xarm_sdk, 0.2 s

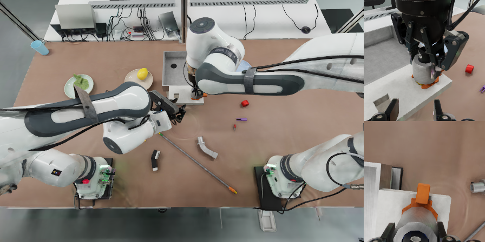R 338 -44 290, 0 -2 -100, -99 -15 0, 50. L 259 33 318, 66 -54 -53, -63 -78 0, 42. Camera -54 20 937, 35 1 -94, -1 -100 -1
right.set_servo_cartesian([338.0, -43.5, 290.5, -179.9, -1.2, -81.2])
right.set_gripper_position(507)
left.set_servo_cartesian([259.0, 33.3, 318.3, 179.6, -58.2, -38.8])
left.set_gripper_position(425)

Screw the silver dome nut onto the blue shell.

right.set_servo_cartesian([338.0, -43.6, 290.5, -179.7, -0.6, -85.6])
right.set_gripper_position(105)
left.set_servo_cartesian([259.0, 33.4, 318.2, 179.5, -58.2, -38.6])
left.set_gripper_position(423)
